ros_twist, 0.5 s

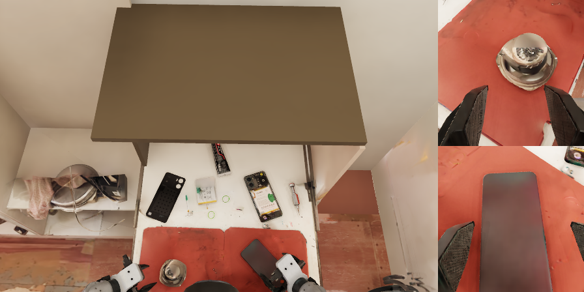R 193 -164 53, 59 50 -64, 64 -77 -2, 82. L 160 183 60, 38 -67 -64, -87 -50 0, 47. Camera 19 -3 1126, 46 0 -89, 1 -100 1

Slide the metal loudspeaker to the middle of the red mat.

right_twist: {linear: {x: 0.004, y: 0.016, z: -0.016}, angular: {x: -0.04, y: 0.04, z: 0.04}}
right_gripper: {position: 0.082}
left_twist: {linear: {x: -0.010, y: -0.012, z: -0.011}, angular: {x: 0.06, y: 0.04, z: -0.10}}
left_gripper: {position: 0.046}
